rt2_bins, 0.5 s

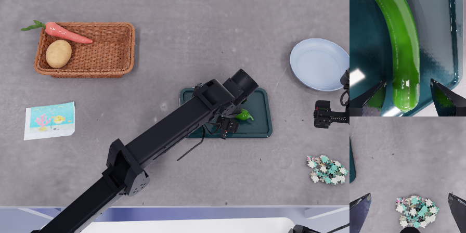R 282 -416 179, 31 -15 -94, -17 -98 10, 88. L 382 -207 28, 28 -39 -88, 85 -32 41, 51. Camera -4 -3 848, 41 -2 -91, -3 -100 1

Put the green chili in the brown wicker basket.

0 128 128 128 128 128 128 0 128 127 127 128 130 128 203
